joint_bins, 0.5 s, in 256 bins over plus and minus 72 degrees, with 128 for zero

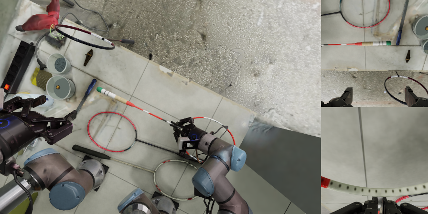R joints 66 -81 129 -111 -50 -124, 422 -55 73, -5 74 -67, -100 -2 5, 8. L joints 72 -126 113 -102 -82 -16, 368 262 416, 46 -1 -89, -1 100 -1, 87. Camera 508 9 854, -5 3 -100, 45 -89 -5

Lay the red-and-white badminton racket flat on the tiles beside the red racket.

129 132 128 126 128 123 1 128 128 128 128 128 128 255
